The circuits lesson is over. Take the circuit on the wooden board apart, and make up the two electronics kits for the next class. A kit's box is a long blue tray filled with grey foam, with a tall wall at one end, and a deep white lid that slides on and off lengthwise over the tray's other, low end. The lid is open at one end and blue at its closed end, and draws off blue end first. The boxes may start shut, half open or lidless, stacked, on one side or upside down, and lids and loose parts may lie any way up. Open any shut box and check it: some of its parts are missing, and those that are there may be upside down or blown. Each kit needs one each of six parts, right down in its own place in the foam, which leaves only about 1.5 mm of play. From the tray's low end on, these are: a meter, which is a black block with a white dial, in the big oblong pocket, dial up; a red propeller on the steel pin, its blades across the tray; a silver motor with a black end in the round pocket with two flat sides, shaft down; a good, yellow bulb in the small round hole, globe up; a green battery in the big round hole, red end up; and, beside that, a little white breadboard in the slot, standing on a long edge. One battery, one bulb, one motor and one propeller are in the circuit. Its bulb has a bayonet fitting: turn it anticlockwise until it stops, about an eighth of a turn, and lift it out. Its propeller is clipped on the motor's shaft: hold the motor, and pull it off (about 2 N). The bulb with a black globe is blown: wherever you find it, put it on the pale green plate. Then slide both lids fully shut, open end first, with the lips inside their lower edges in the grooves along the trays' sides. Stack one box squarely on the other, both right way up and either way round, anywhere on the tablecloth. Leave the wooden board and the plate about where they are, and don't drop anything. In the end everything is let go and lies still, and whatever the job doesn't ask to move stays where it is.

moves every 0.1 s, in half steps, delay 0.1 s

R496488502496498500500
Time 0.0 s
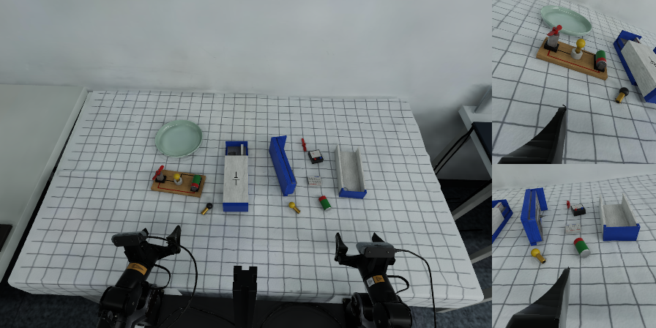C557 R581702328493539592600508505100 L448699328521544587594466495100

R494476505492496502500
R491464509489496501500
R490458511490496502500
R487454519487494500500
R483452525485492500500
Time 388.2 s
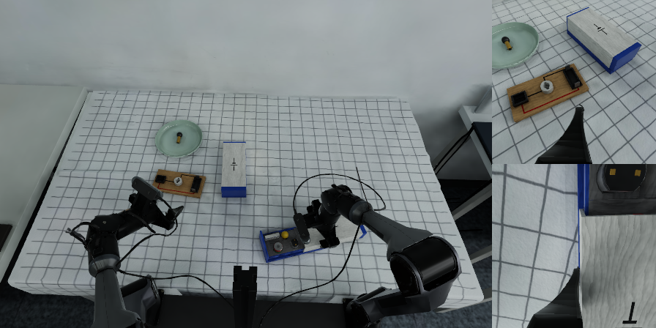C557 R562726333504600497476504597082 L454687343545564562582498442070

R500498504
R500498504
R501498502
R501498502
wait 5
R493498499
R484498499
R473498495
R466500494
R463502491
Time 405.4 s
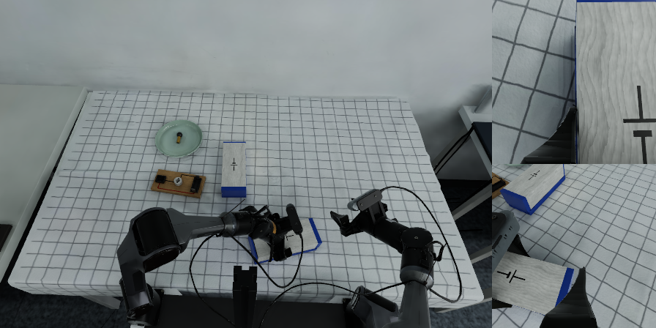C557 R571693343458564564585502553072 L535718326541591508525497403082

L489392562506470484490
L482394576508462483490
L476398582509460485490
L478410572509466487490
R490502516498500501500 L476416573509466487490
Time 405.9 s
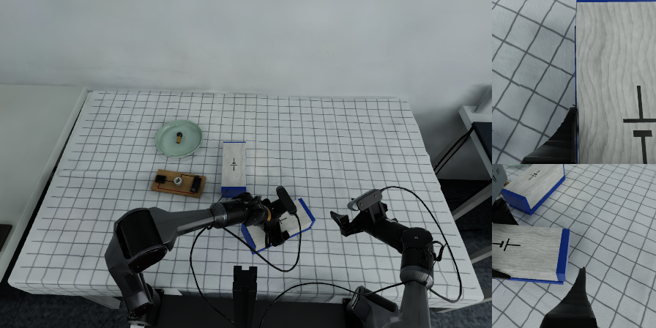C557 R571693343458564564585502553072 L530708336538591517545497411082

R481506531496502502500 L472418579509462485490
R484504536496504502500 L479422569509468485490
R481504555495510503500 L476424573510466484490
R473506570493510503500 L473426576511466486490
R473506570493510503500 L475428571511468486490
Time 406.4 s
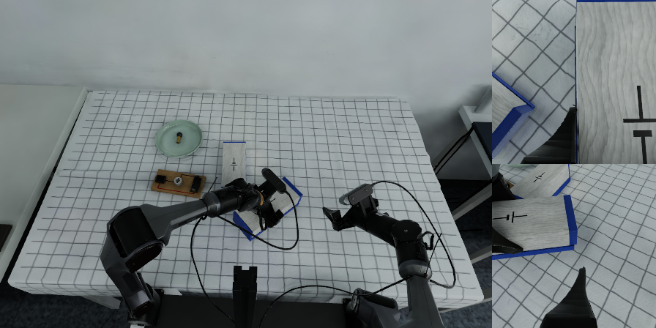C557 R564694349456565562584506553072 L523703349532591526566498425082

R472506572494510501500 L474432573511468486490
R467508577492508502500 L473436574512466488490
R466508575494508501500 L474440572512468488490
R465508578494508501500 L473446574510466489490
R464510579494508501500 L469452576511466491490
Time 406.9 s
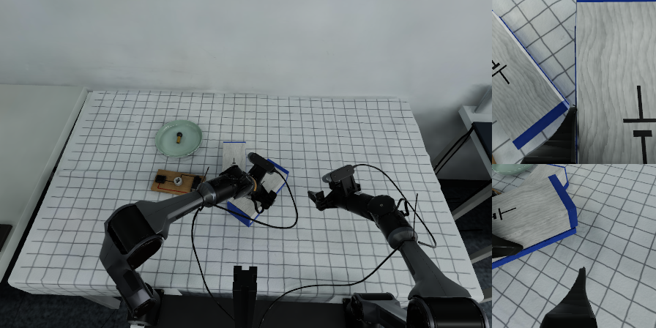C557 R556697363457569558586513549072 L517699362526590535582498442082

R466508575494508501500 L472456572511468491490
R465508576494506501500 L465458578511466491490
R461510578494506501500 L463460583511462491490
R470508564496506500500 L471460571511468491490
R477506555496506502500 L468464574512466492490
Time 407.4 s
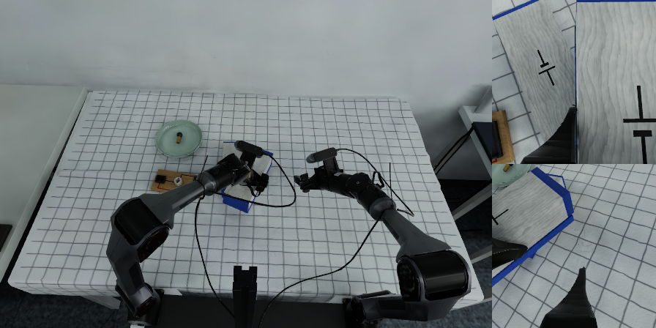C557 R548699375457571555588518545072 L510700374518590540592499462082

R482504546 L466468575512466492490
R484502541499502498500 L472468568512470492490
R491500528 L472470564512472492490
R498500519 L477468555512476492490
R501500513 L481468550512480492490
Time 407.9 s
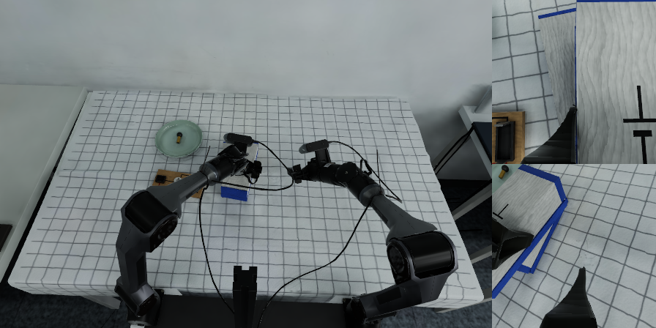C557 R545701382457573554588521542072 L504703385508590543598499483082

R501500511 L483466545513484494490
R501498511 L485462540511486495490
R501498513 L490462535511488495490
R502498510 L491462533511490495490
R503500505 L489464529511492495490
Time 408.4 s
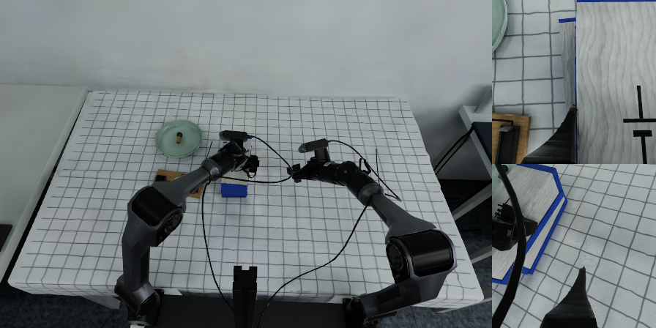C557 R544701382457573554588520542072 L501705390504590544600499493082

R502500504 L487468530511492495490
L487470528511490495490
L488470526510492498490
L490468522510494498490
L491468519510496498490
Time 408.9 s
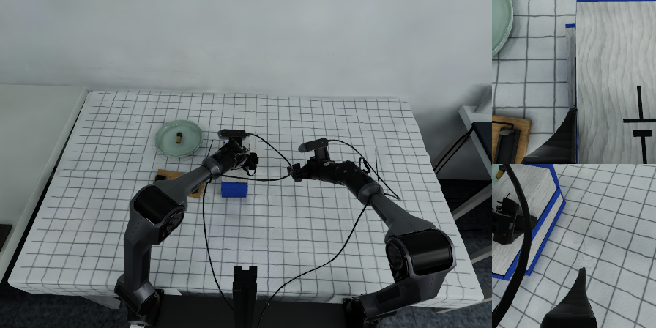C557 R545701383458573554589519542072 L501706393502589545600499497082

L491468518507498497490
L492468517507498497490
L492468517507498497490
L495470513507498497490
L502472508507502497490
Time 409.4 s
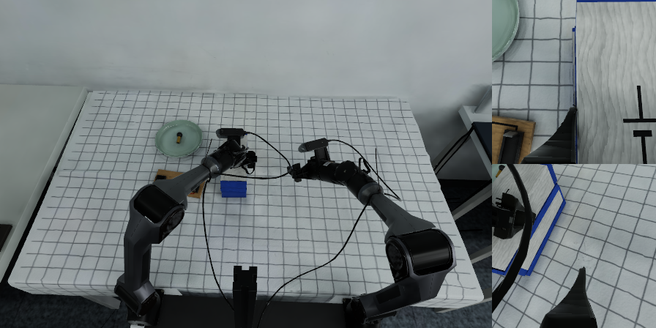C557 R545701383458573554589519542072 L499705394501589546600499499082

L504476505505502497490
L504478505505502497490
L503482503
L503488501
L503496501
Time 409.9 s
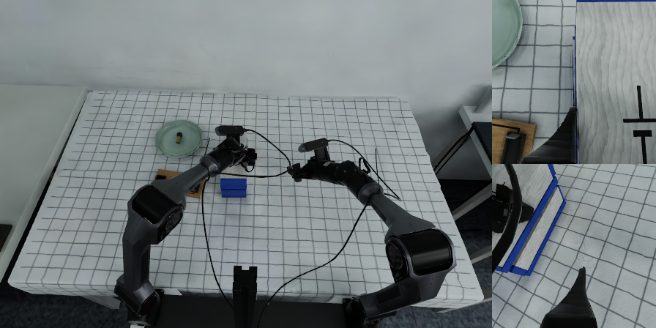C557 R545701383458573554589519542072 L499702395502588548600498499082

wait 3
L499506503
L495510504497498499490
L495514504
L495520503
L496524502496496500490
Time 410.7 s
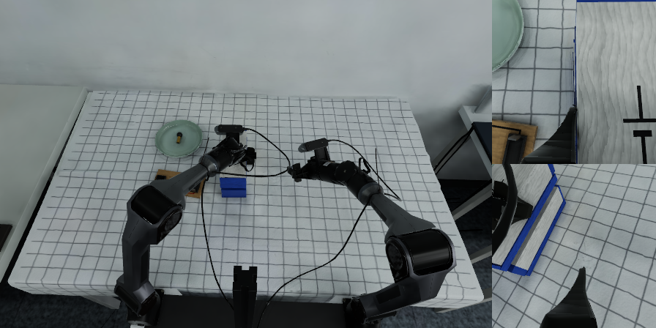C557 R545701383458573554589519542072 L499702395502588548600498499082

L498530501
L497534499
L497536499
L497536497
L495532494
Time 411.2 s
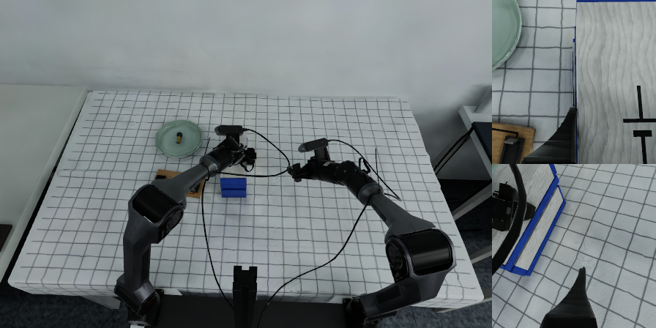C557 R545701383458573554589519542072 L499704396503588548600497499082

L495530489
L496526491
L497522493
L497520493
L497520495
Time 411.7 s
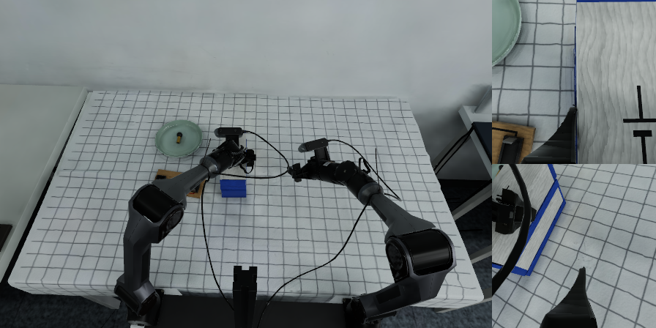C557 R545701383458573554589519542072 L499705396502588548600497500082

L497520495
L496518495
L496516495
L497514495
L497514495
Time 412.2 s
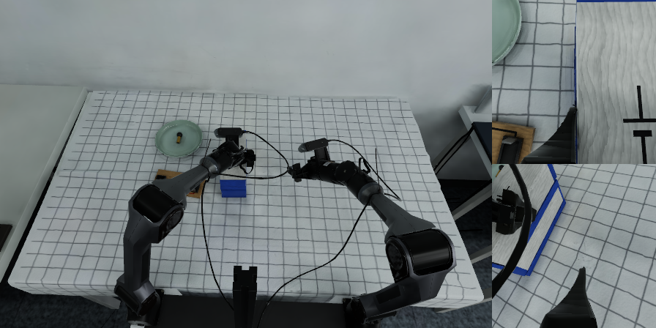C557 R545701383458573554589519542072 L498706396502588548600497500082

L497512495
L497512495
L497510495
L497510495
L498510496
L497508497
L497508497
L498508496
L498508496
L498508496
L498506496
L497506497
L497506497
L498506496
L498506496
L497504497
L497504495
L498506492
L498506490
L497506488
L496506486
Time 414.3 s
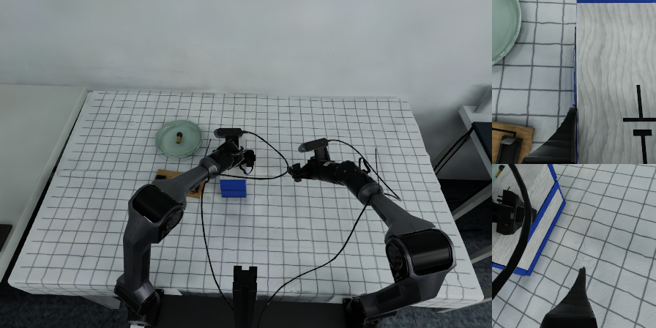C557 R545701383458573554589519542072 L498706396503587549600496501082

L497506484
L497506484
L496506486
L499504487
L499504487
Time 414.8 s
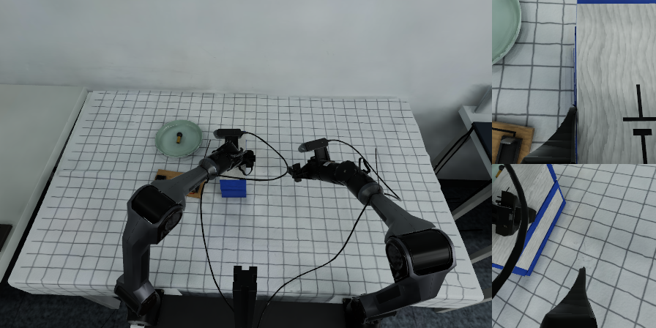C557 R545701383458573554589519542072 L498706395503587550600496500082

L499506487
L499504487
L497504488
L498504490
L498504490
L498504490
L498504490496500502515
L498504490496500502515
L498504490496500502512
L504490505
L506484513505502497500
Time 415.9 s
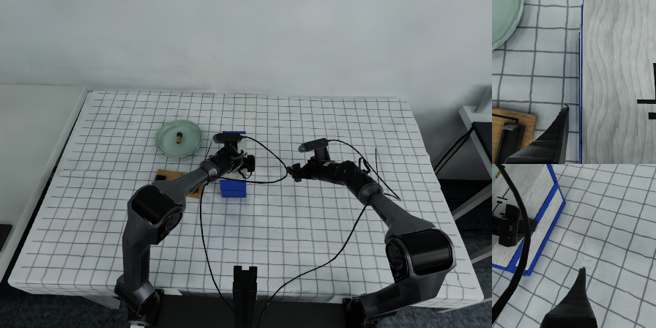C557 R545701383458573554589519542072 L497709392501589545600498502095

L506484513505502497500
L506472504505502497500
L504460494
L503448483
L502438475
L503432468
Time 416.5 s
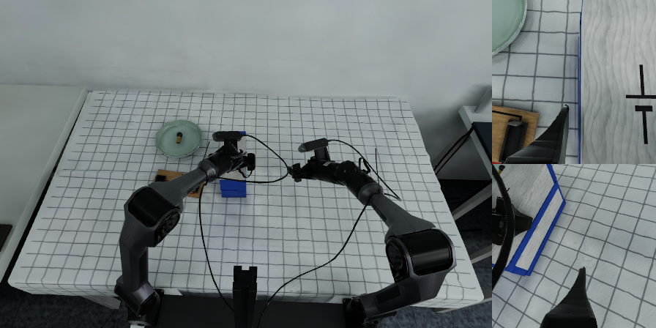C557 R545701383458573554589519542072 L497704391501589547600497502095

L501426464
L489424461504502494500
L476422458506502489500
L454440462509504481494
L434460467511502475494
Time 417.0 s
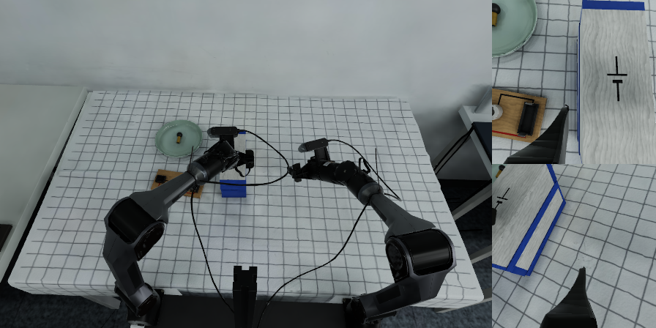C557 R545701383458573554589519542072 L494688382506587549600492501093

L431472479514502474500
L433478489515502471500
L440482495516504473500
L446486497515504475500
L457488498514502478500
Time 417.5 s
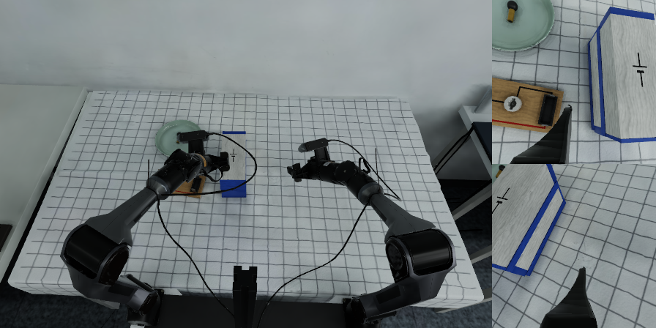C557 R545701383458573554589519542072 L480685378520582554597476500090

L471488500511502486500
L477488502510502489500
L478488501510502489500
L478490501508500490500
L481490502509500491500
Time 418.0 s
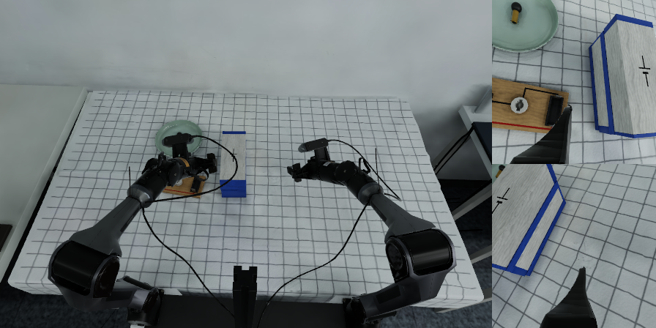C557 R545701383458573554589519542072 L473684376529577557594466497090

L481490502509500491500
L479490503509500491500
L479490503507498492500
L484490503508498494500
L488490503507498497500
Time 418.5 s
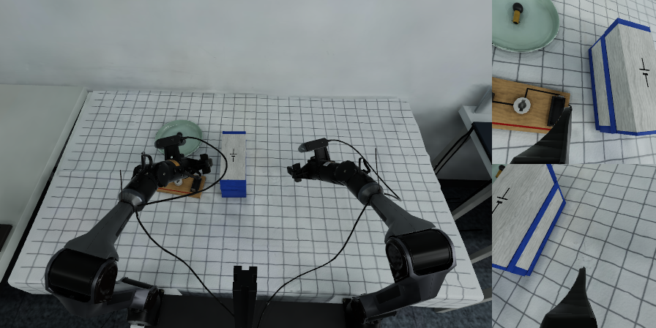C557 R545701383458573554589519542072 L469684376533574558592462496090

L493492503506498499500
L493492503
L494492505
L494492505
L495494504
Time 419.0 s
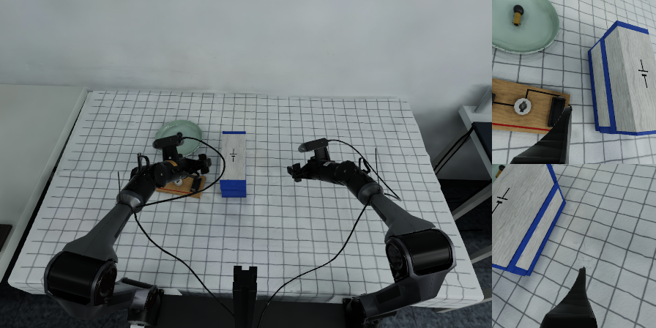C557 R545701383458573554589519542072 L469683376534573560592461496090

L496496502
hold
hold
hold
hold
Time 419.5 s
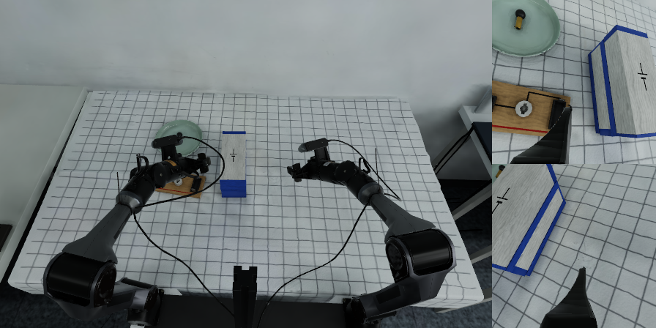C557 R545701383458573554589519542072 L468683376533572561592461496090

hold
hold
hold
hold
hold
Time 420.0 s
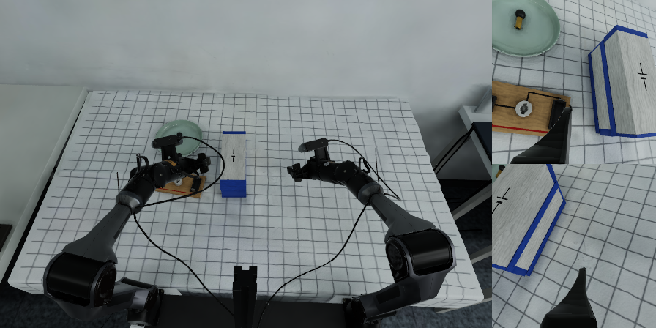C557 R545701383458573554589519542072 L468683376533572561592461496090

hold
hold
hold
hold
hold
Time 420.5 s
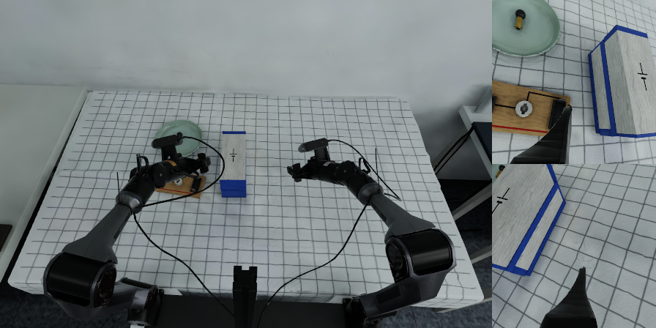C557 R545701383458573554589519542072 L468683376533572561592461496090

done
